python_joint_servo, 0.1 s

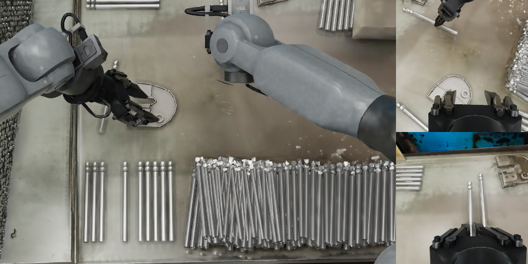R joints 28 63 -86 72 141 -22 40, 686 -110 41, 45 7 -89, 3 -100 -6, 11. L joints -35 -57 93 -79 -81 31 30, 532 35 77, 5 -53 -85, -90 -40 19, 57. Camera 112 -49 1229, 31 -1 -95, -2 -100 0
right.servo_j([0.494, 1.103, -1.501, 1.251, 2.459, -0.385, 0.703])
right.gripper.move(0.011)
left.servo_j([-0.619, -0.999, 1.622, -1.387, -1.420, 0.544, 0.521])
left.gripper.move(0.057)

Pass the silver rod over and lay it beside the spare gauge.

right.servo_j([0.465, 1.181, -1.518, 1.131, 2.442, -0.414, 0.695])
right.gripper.move(0.000)
left.servo_j([-0.628, -1.067, 1.699, -1.295, -1.185, 0.355, 0.701])
